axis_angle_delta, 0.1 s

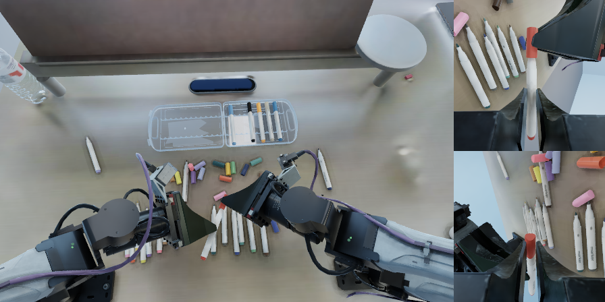R 166 -14 111, 52 70 -49, -22 -45 -87, 11. L 115 33 113, 28 -87 -40, -20 -46 86, 11. Camera 80 4 646, 35 -3 -94, -5 -100 1

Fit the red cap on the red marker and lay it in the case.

right position: -2.5 1.1 0.0; rotation: 0.09 0.25 0.96 5.7; gripper: 0.0
left position: 1.1 -0.5 0.0; rotation: -0.18 -0.34 0.92 2.4; gripper: 0.0
